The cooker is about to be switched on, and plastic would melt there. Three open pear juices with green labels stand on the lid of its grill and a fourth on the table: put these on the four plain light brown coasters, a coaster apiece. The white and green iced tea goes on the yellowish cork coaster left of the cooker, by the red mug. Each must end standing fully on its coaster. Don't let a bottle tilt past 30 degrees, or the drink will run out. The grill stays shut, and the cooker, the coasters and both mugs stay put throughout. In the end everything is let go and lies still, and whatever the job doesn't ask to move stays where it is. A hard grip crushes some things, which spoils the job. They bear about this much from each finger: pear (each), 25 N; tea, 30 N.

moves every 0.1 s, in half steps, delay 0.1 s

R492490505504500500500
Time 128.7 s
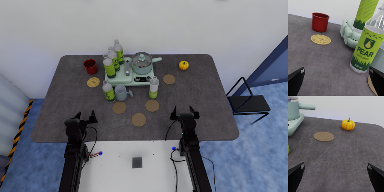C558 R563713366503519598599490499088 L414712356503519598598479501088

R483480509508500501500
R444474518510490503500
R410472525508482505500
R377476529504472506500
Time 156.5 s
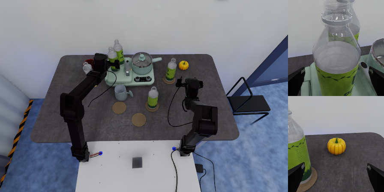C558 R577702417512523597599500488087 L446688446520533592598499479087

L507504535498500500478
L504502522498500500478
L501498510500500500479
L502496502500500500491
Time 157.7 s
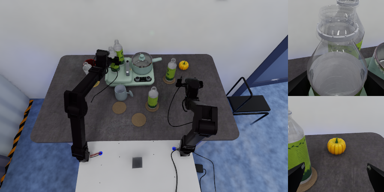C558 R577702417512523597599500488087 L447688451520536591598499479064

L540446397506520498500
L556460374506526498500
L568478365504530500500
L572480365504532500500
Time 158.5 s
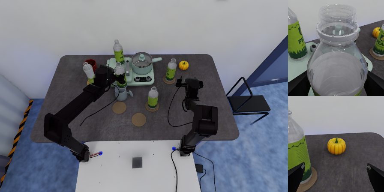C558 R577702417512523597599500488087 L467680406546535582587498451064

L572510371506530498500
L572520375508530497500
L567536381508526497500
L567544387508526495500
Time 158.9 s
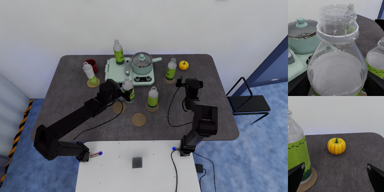C558 R577702417512523597599500488087 L481686381562534571576499435064

L564552397506524494500
L559554404506522494500
L541554431506516494500
L527552458504510494500
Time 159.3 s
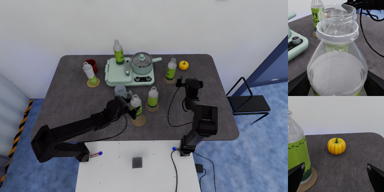C558 R577702417512523597599500488087 L493699361572534560564500423064

L511538483504504496500
L507526490
L502510496504502496500
L500506498
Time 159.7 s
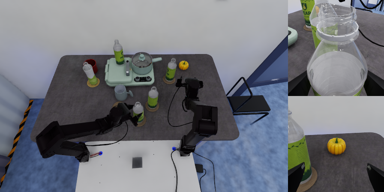C558 R577702417512523597599500488087 L495709357574534558562500421064

L500498498502500496524
L500498498502500498524
L498498498500502500517
L498498496
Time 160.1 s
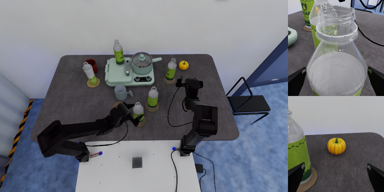C558 R577702417512523597599500488087 L495709357574533558562500421086

L500500496
hold
hold
hold
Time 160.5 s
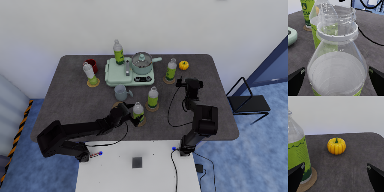C558 R577702417512523597599500488087 L495709357574533558562500421087

hold
hold
hold
L487502487500502502500
L476504476498504504500
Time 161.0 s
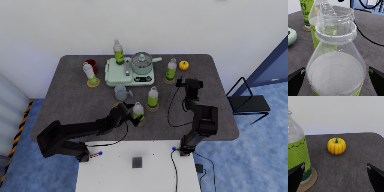C558 R577702417512523597599500488087 L495709357575533558561500421087

L446498468498510504500
L422492466498516502500
L416482498500510500500
L424478526500506498500
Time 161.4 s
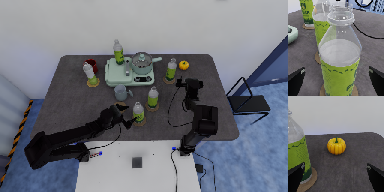C558 R577702417512523597599500488087 L484707352578533554557500418087

L428472577502492496500
L434466609502482496500
L446464634504474496500
L455464641504470496500
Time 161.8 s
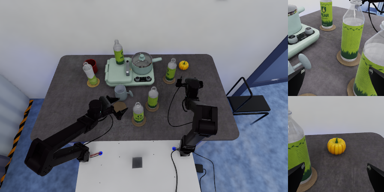C558 R577702417512523597599500488087 L470702368574531560563499423087

L463466642504468496500
L465466644504466496500
L465470644504464496500
L465472644502464496500
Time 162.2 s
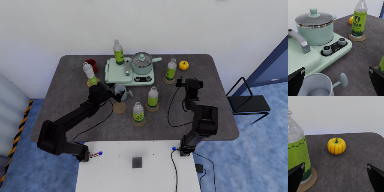C558 R577702417512523597599500488087 L463697395561529574577499436087

L467474644502464496500
L467476644502466496500
L465482642500466498500
L465484642498464498500
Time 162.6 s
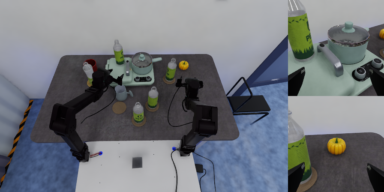C558 R577702417512523597599500488087 L458692422545526585588499453087

L469484640498466498500
L472488638498468498500
L479494619500474498500
L486500599500480500500
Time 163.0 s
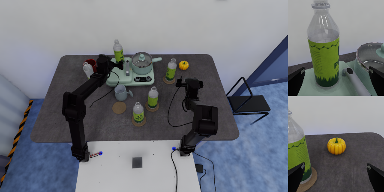C558 R577702417512523597599500488087 L454687449528524593596499471087

L495504568498488500500
L497506544498494498500
L496508522
L495510510
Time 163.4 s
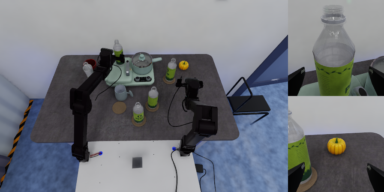C558 R577702417512523597599500488087 L454686460523523594597499476087

L496510506
L496508504
L496508504
L496508504
L496508504
L496504504
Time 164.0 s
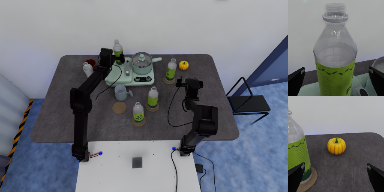C558 R577702417512523597599500488087 L454687461523524594597498477087

L498502502
hold
hold
hold
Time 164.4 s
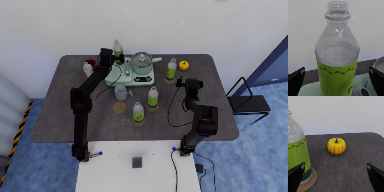C558 R577702417512523597599500488087 L453688461522524594597498477087

L503504512
L506508527498500502500
L509510537
L509510541
L508504533500500502478
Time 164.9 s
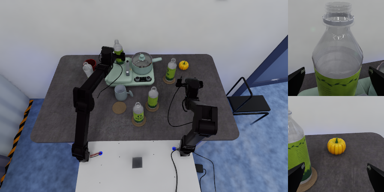C558 R577702417512523597599500488087 L454688467522524595597498478087

L506504521500500502478
L503500510500500500479
L502496502500500500491
L502496500500500500494
